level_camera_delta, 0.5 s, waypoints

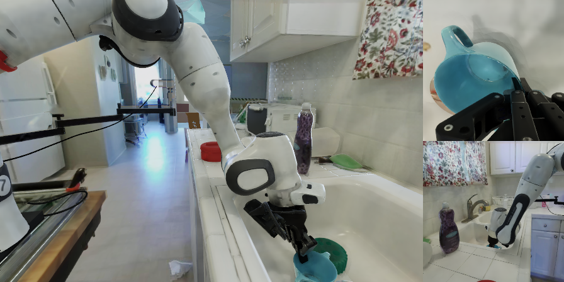R 238 438 453, 28 95 -10, -24 17 96, 4. Camera 498, 0 25 97, 100 1 0

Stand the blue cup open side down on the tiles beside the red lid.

R493474497499500502496
